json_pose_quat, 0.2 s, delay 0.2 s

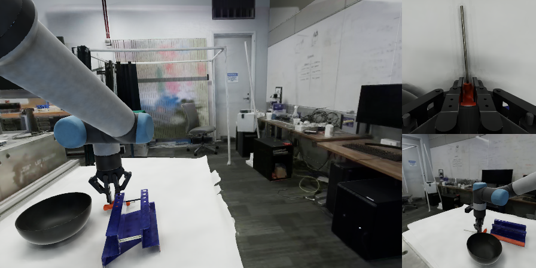R 687 116 34, -1 0 -100, 35 -94 -1, 13. Camera 110 -224 367, 97 7 -21, 6 -100 -4
{"arm": {"position": [0.687, 0.116, 0.034], "rotation": [0.003, -0.984, -0.178, 0.005], "gripper": 0.013}}

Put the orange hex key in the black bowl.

{"arm": {"position": [0.655, 0.139, 0.127], "rotation": [-0.010, -0.982, -0.178, 0.061], "gripper": 0.000}}
